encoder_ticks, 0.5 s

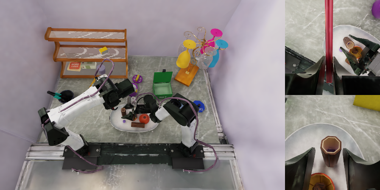R joints 45 115 38 63 -45 -12, 223 81 59, -1 99 -16, 100 2 2, 51. L joints -55 86 91 -93 -34 -86, 201 139 231, 46 28 -84, 53 -85 0, 11. Camera -156 5 976, 48 -4 -87, 0 -100 5
2561,3351,2479,2767,1537,1915,51,1425,3030,3081,996,1659,1068,11

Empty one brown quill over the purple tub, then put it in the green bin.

2557,3347,2477,2764,1543,1923,52,1425,3030,3081,996,1659,1068,0
